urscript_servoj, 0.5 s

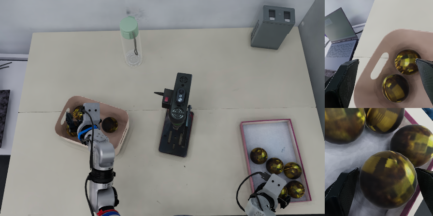R joints 5 -18 -22 -36 54 70 -66, 199 -342 31, 40 -67 -62, -62 -70 36, 68. L joints -51 36 2 8 5 75 5, 418 342 148, 72 54 -44, 28 -80 -53, 67. Camera 55 58 1079, 39 0 -92, 3 -100 1
servoj([0.0952, -0.3186, -0.3915, -0.6251, 0.9474, 1.2268, -1.1522]) # right
rq_move(41) # right
servoj([-0.8822, 0.6269, 0.0310, 0.1371, 0.0884, 1.3117, 0.0815]) # left
rq_move(43) # left

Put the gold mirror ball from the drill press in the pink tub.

servoj([0.1003, -0.3250, -0.3853, -0.6139, 0.9385, 1.2106, -1.1394]) # right
rq_move(45) # right
rq_move(38) # left
